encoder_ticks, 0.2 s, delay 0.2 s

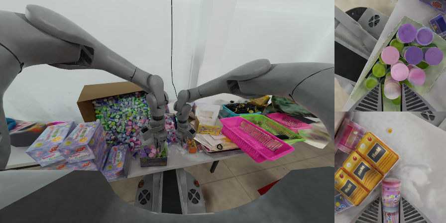R joints 15 -15 -127 -76 -46 57 30, 258 -105 22, 9 -11 -99, -63 76 -14, 27. L joints -33 21 130 -104 41 -54 -25, 150 69 105, 2 1 -100, 79 62 2, 31. Base. Camera -241 24 603, 86 -1 -50, -1 -100 0
2215,1875,607,1180,1523,2694,2384,27,1678,2285,3527,860,2509,1438,1762,31,0,0,2048

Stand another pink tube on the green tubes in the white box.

2287,1842,614,1136,1621,2719,2432,25,1642,2308,3519,867,2468,1410,1777,32,0,0,2048
